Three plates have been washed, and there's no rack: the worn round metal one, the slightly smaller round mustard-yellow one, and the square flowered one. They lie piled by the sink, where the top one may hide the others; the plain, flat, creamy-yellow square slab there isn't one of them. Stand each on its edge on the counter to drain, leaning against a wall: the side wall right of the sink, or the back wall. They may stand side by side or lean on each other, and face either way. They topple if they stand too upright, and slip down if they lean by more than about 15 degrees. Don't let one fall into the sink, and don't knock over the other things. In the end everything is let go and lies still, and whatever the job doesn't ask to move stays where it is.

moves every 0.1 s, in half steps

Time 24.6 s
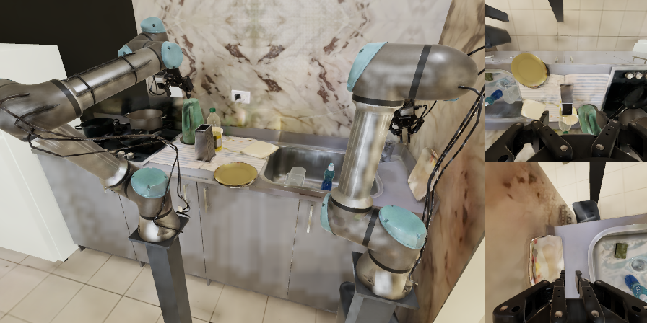C529 R668617502526596494412526539022 L432579534511589543404498528087

R265496517532544549506
R263498517535544551508
R263498517535544551508
R262502515534544549507
R264506513534544549500
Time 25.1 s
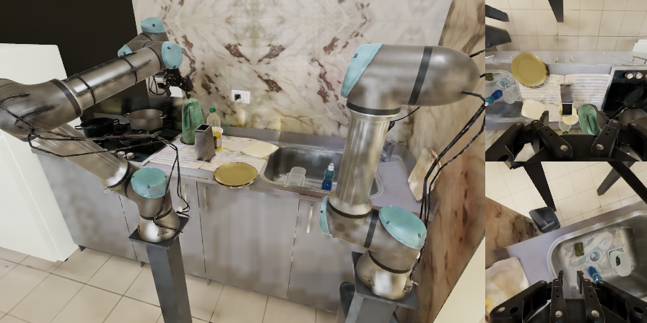C529 R636617505503600507419498559029 L432579534511589543404498528087

R266512510536542547505
R268518506536540545500
R269526504538540541500
R271534500538538539500
R273542496537536537500
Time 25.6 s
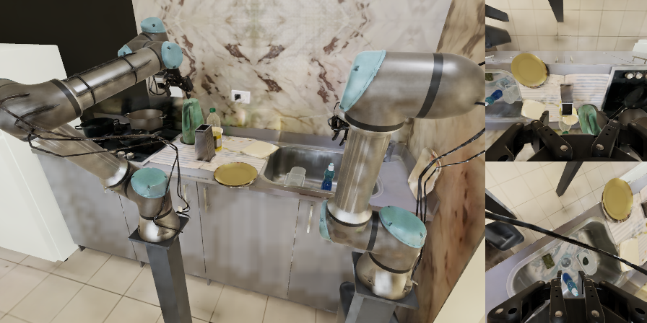C529 R601619507485595528438469572033 L432579534511589543404498528087

R277550493539534535500
R278558487539534533500
R280564485539532531500
R281572479540532527500
R283580477540530525500
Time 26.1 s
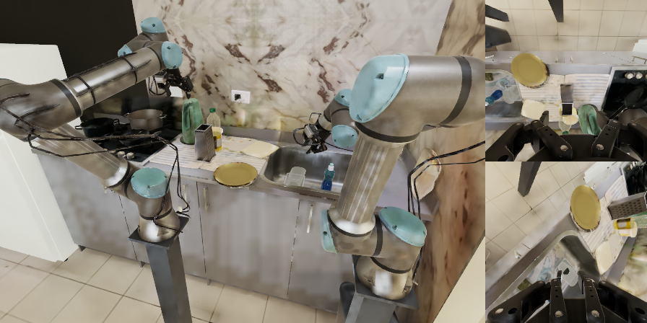C529 R565629506477582552460443572033 L432579534511589543404498528087

R285586473540530523500
R287588470540530523500
R288590468540530521500
R288592466540530521500
R296596466542530520500
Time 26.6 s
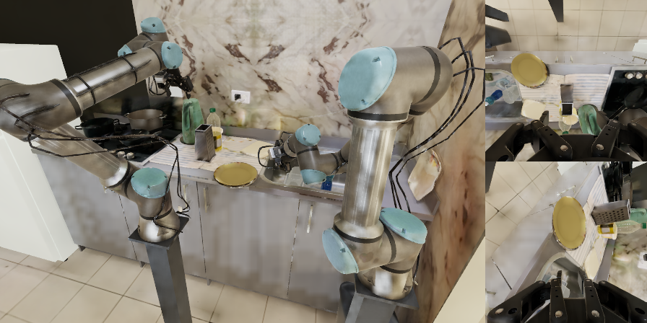C529 R533642503480567572477426563033 L432579534511589543404498528087

R300600467542528518500
R317606468544526518500
R328614467544524516500
R351616467543522512500
R367616467541520510500
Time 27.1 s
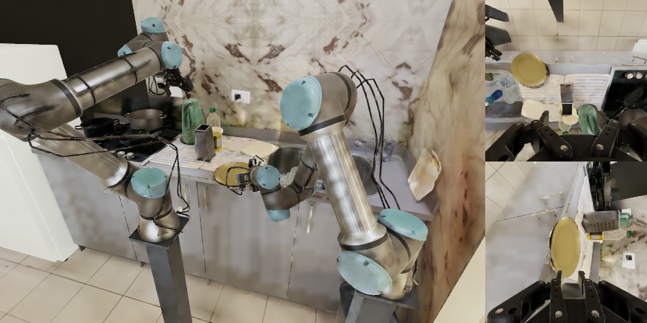C529 R506657500486547587491412546033 L432579534511589543404498528087

R397598471533516507500
R422580477527512506500
R450556482516506505500
R471536490510504501500
R486520495
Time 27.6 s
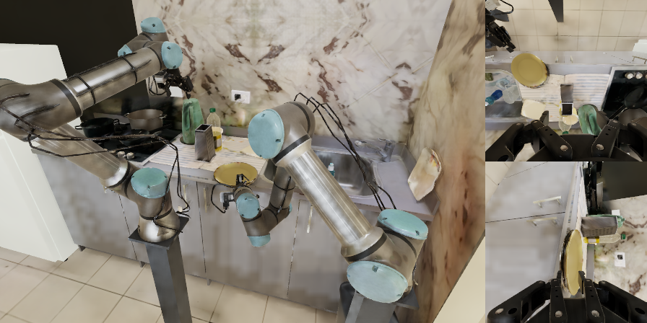C529 R494668497489535593496406535033 L432579534511589543404498528087

R494512497
R498508498
R498506500
R500504500
hold
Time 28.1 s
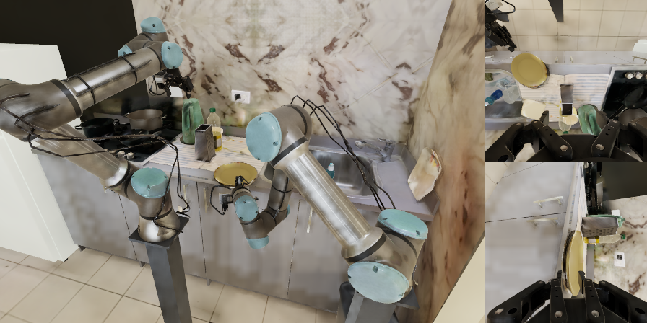C529 R494669496490534593496406534033 L432579534511589543404498528087

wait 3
R499500506
R499502512498500500500
R497506530496500500491
R496510549494500501491
R495514559494500501489
R495516563494500501490
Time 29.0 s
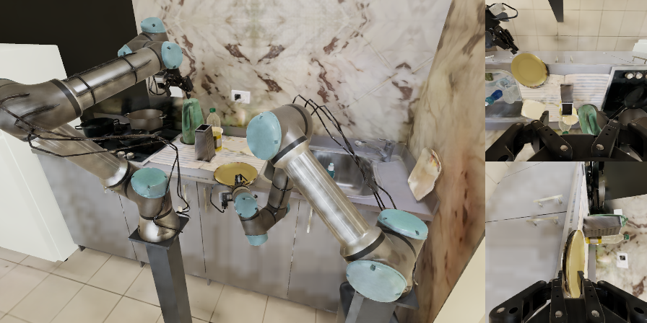C529 R493670501490536593496407536027 L432579534511589543404498528087

R495518559496500500492
R497520554
R498516542
R499514534
R500508522500500500478
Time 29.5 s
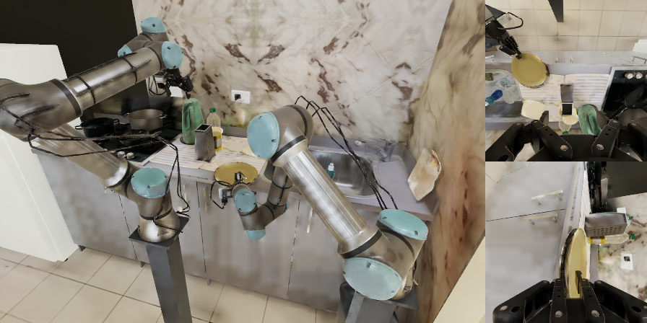C529 R493672508490537592496407537022 L432579534511589543404498528087

R499506514500500500478
R501504508500500500478
R500502504
R500502504500500500485
R500500502500500500495
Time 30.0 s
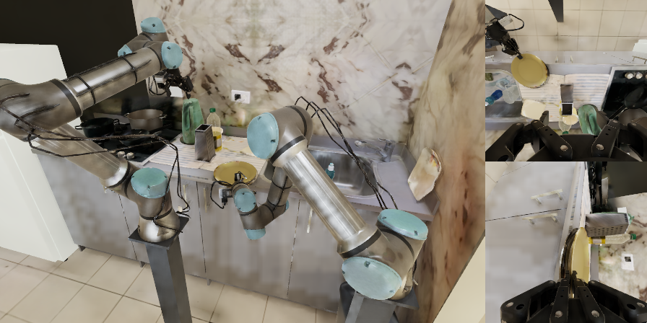C529 R492673509490537592496407537006 L432579534511589543404498528087

R500500502500500500495
R500500502500500500495
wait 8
R500494500496500500495
R500490500494500499495
R500474502486500499495
R500458504480500498495
R499436508470500497495
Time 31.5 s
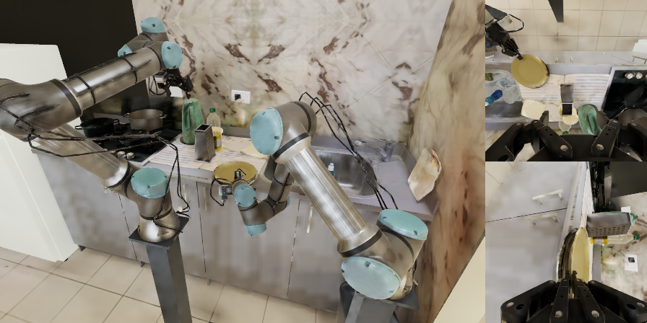C529 R492672510490541591495409541006 L432579534511589543404498528087

R499418510459500496495
R501398514451500494495
R504384518443500495495
R512374523439496493495
R520364526435492492495
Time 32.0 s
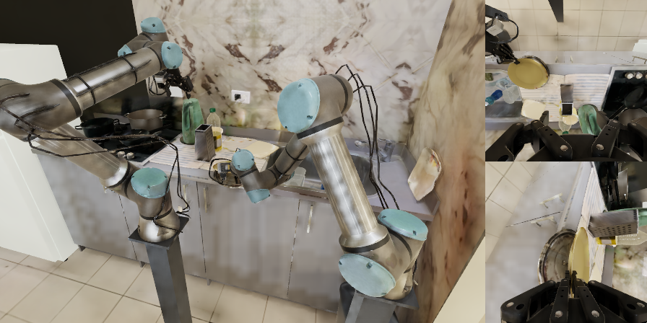C529 R492657513491564576491423564006 L432579534511589543404498528087

R533358533435486490495
R545354538435482490495
R558352545435478488495
R568350548437474487495
R572358548441472487495
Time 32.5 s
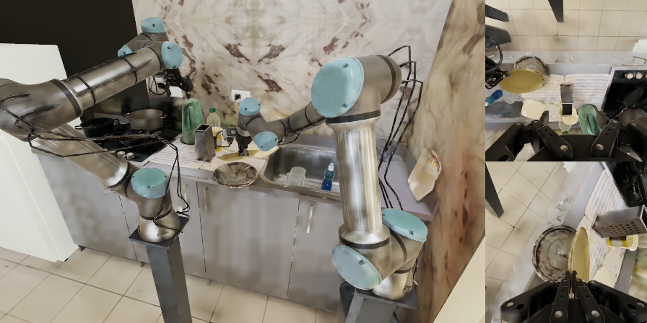C529 R497639519490585552481447583006 L432579534511589543404498528087

R572366546445472489495
R561390537457476490495
R549414528467482493495
R534442517480488496495
R519464510488492497495
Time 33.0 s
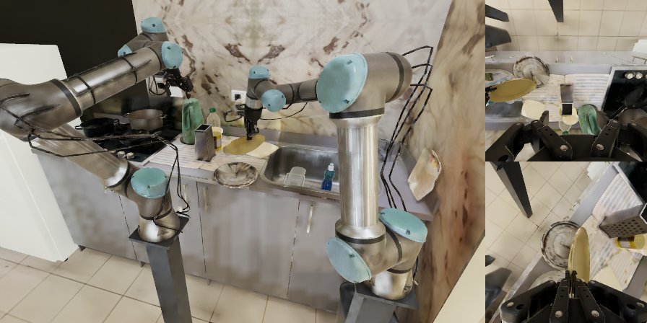C529 R507622525491596528468471590006 L432579534511589543404498528087

R510480505494496499495
R504488504
R502494502
hold
hold
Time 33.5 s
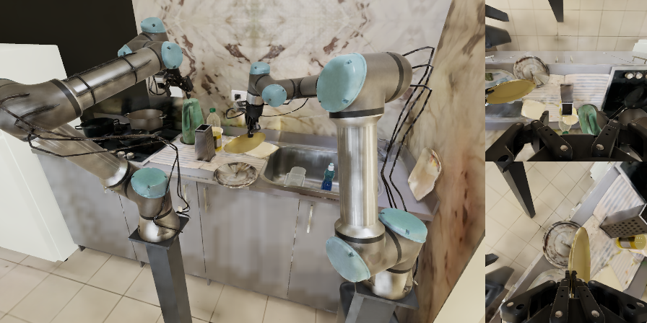C529 R508620526491596526466473590006 L432579534511589543404498528087

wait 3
R512500499498498500495
R522498498496496498495
R556496493492492495495
R585490489489486493495
R631484485483480489495
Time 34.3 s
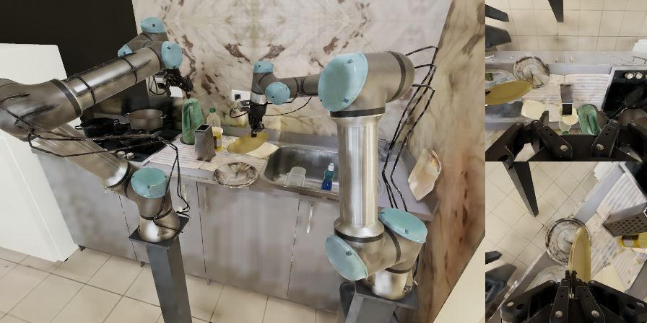C529 R514620525492597523463476590005 L432579534511589543404498528087

R667482479479474486495
R697478477474468482495
R716476473472464480495
R726476470470464481495
R732476470470462481495
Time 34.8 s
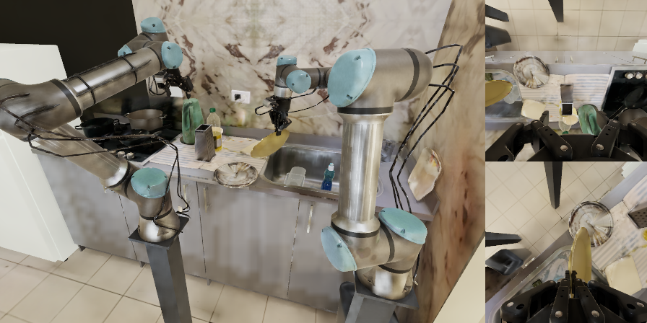C529 R543617523498600509447491585005 L432579534511589543404498528087

R734478470470464481495
R734478470470464481495
R734482468472464480495
R734486468474464478496
R736492465476464478496
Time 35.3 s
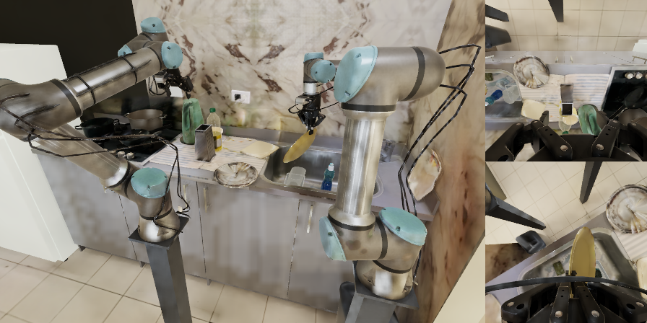C529 R578615518508600495432510573004 L432579534511589543404498528087

R736496463478466478496
R736504461480466480496
R735508459480468480496
R733514458482468479496
R733518458484470479496
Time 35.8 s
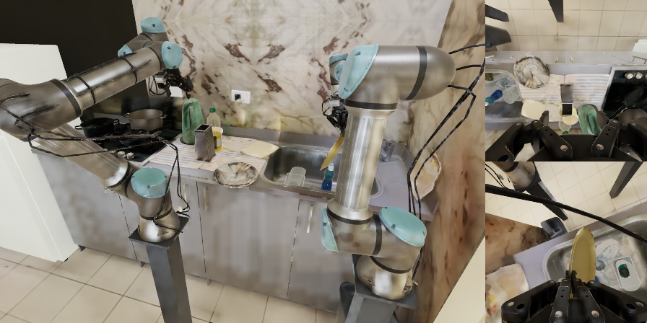C529 R613615513521597487423525559004 L432579534511589543404498528087

R733522458486470479496
R733524458488470479496
R733526456488470479496
R733528456488470479496
R731528456488470479496
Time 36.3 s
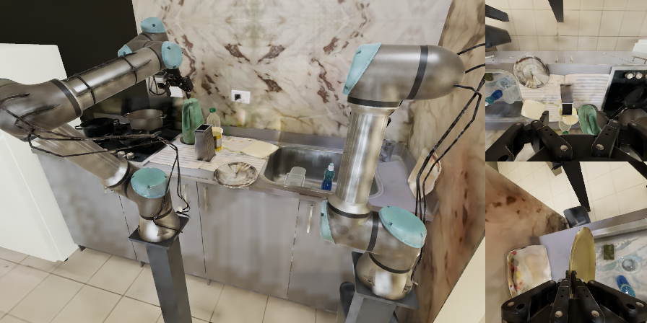C529 R648619507533593485418536544004 L432579534511589543404498528087

R727528456490472479496
R705526460490474481496
R684524464490478483496
R642520472493482487496
R606514477493486491496
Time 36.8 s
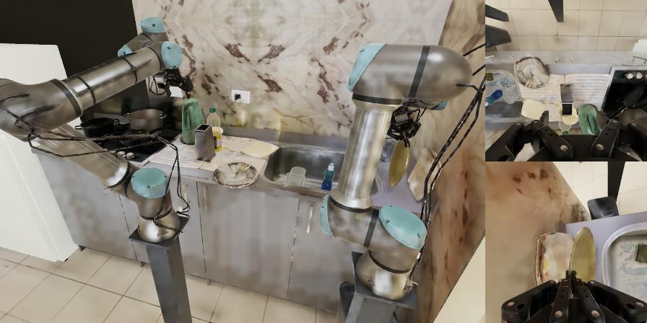C529 R678623502544589486417546531004 L432579534511589543404498528087

R569510484495492494496
R539506491498494496496
R522504494
R510504497
R504502498
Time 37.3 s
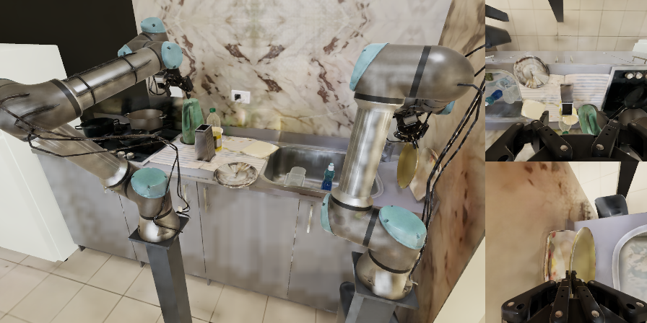C529 R685623501546588486417548528004 L432579534511589543404498528087

hold
hold
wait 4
R506504499500502498496
R512508497498500496496
R525518492497500490496
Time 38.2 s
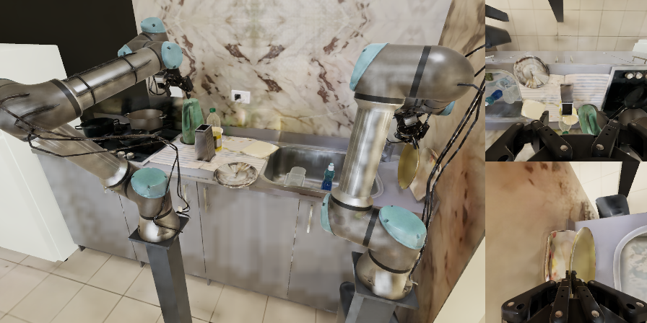C529 R685624500547587486417549528004 L432579534511589543404498528087

R537530489495500484496
R539536487495500484496
R535538489495500486496
R527534492497500492496
R520532494
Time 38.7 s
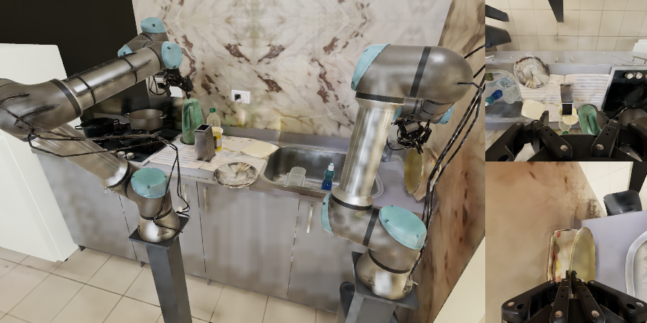C529 R690629499553584484421555527004 L432579534511589543404498528087

R512526497
R508520497
R504514500
R502508500
R502506500
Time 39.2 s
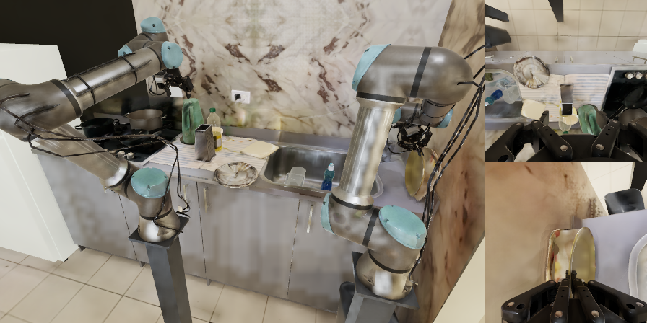C529 R691631498553583484421555527004 L432579534511589543404498528087

hold
hold
hold
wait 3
R498498500500500500518
R498498500500500500518
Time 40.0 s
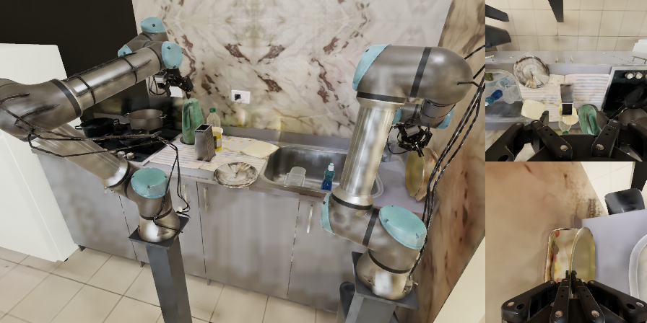C529 R692632498553583484421555527004 L432579534511589543404498528087

R498498500500500500518
R500498500500500500518
R500498500500500500515
hold
hold
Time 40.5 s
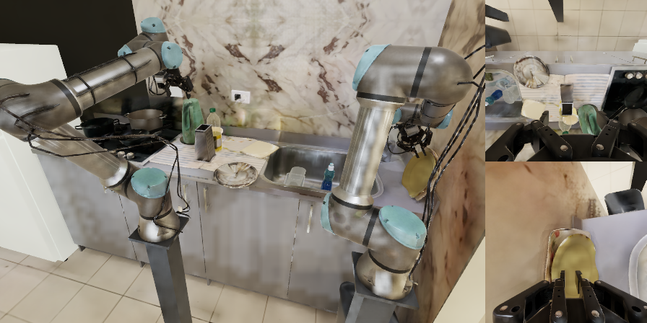C529 R692632498553583484421555526022 L432579534511589543404498528087

hold
hold
hold
hold
hold
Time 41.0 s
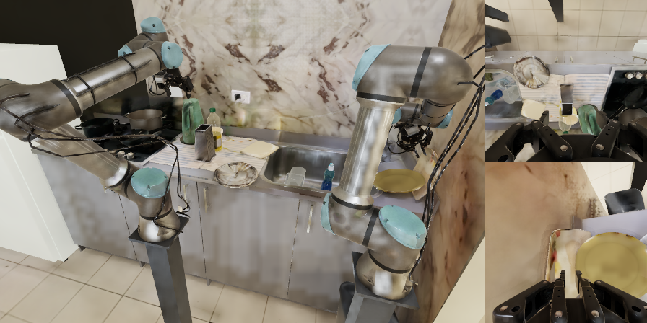C529 R692631498553583484421555527022 L432579534511589543404498528087

R502500500
R504498498
R510488497
R514480495
R510462497
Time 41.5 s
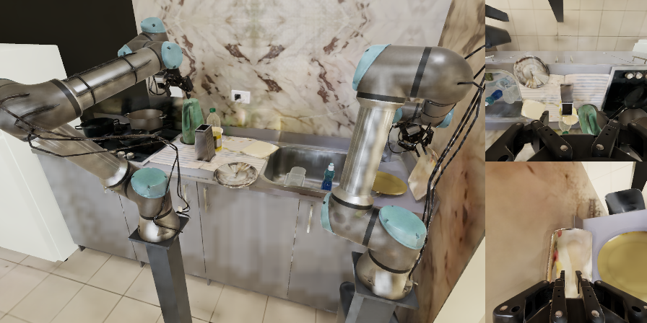C529 R692630498553583484421555527022 L432579534511589543404498528087

R502448498
R498450500
R496454500
R496468500
R496480500
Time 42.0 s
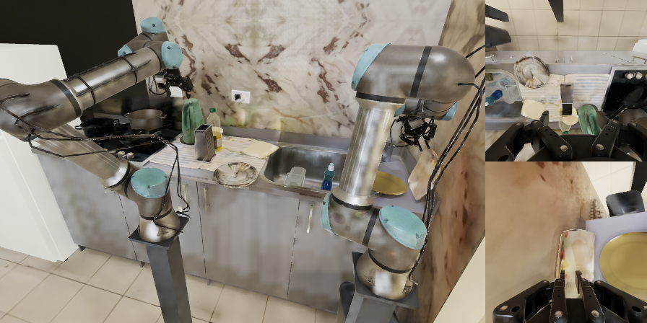C529 R693624498553583484421555527022 L432579534511589543404498528087

R496490500
R498496500
hold
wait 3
R488498503
R479494508
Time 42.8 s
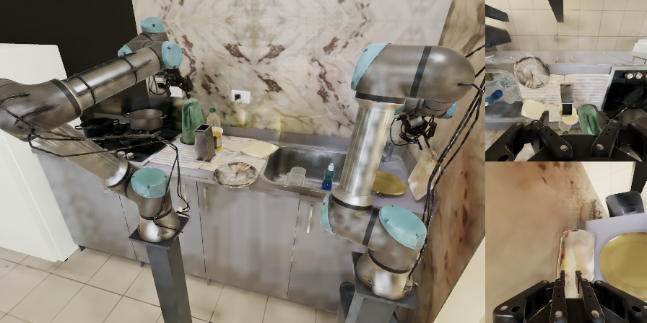C529 R692622498553583484421555527022 L432579534511589543404498528087

R445486517
R416478525
R381490538497500494500
R358504547497500490500
R338532554495498484508
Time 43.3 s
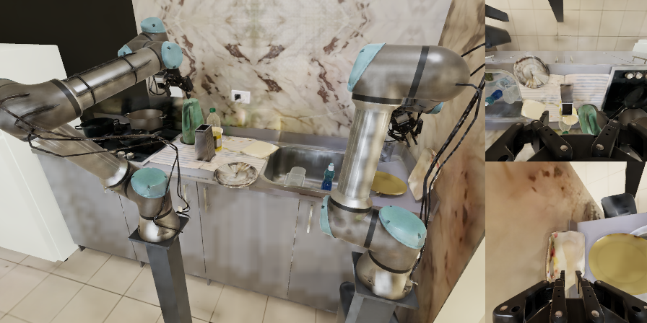C529 R678621503554582484422557526022 L432579534511589543404498528087

R326554559492498479508
R321576564490498475513
R317588564488498473513
R327598561487496471514
R337602560489496471509
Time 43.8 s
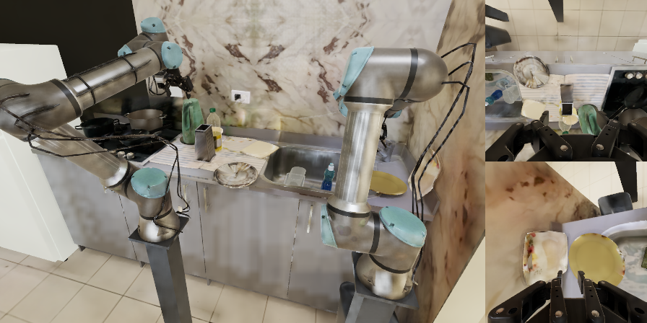C529 R652631512564574480430567522034 L432579534511589543404498528087

R360612552489496469508
R379620545489498469505
R411632536489498467500
R434642528489500465500
R456644520489500465500
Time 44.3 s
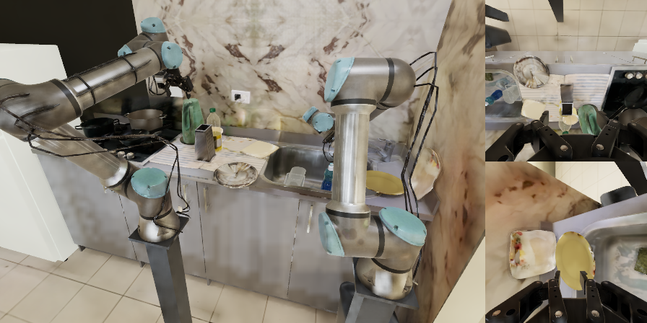C529 R635649519576561477442579518040 L432579534511589543404498528087

R471644515489500465500
R483620510491500471500
R489596507492498477500
R494564505495498484500
R496540502497498490500
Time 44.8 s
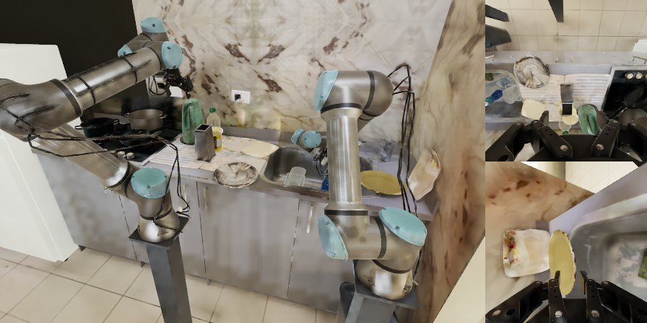C529 R633666521584548475454588514040 L432579534511589543404498528087

R498522500
R500512500
R500508500
R500506500
R500504498
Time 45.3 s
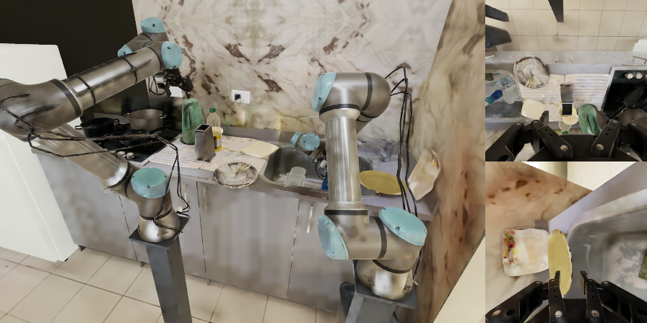C529 R632667521585547475455588513040 L432579534511589543404498528087

hold
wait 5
R504502500
R510506499500502502500
R524516494500502504494
R539524491501502506494
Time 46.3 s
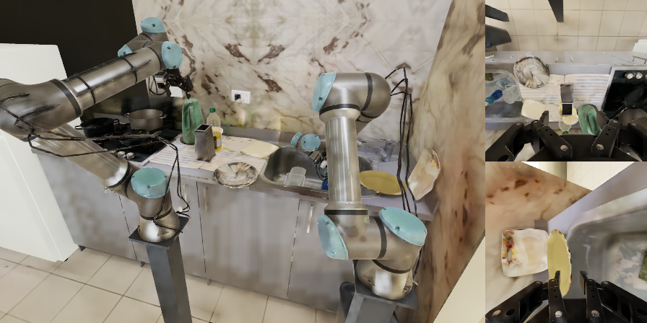C529 R633668520585547475455588514040 L432579534511589543404498528087

R549532486501500506491
R555536483501500506491
R555534483500500504493
R541526488
R527516492
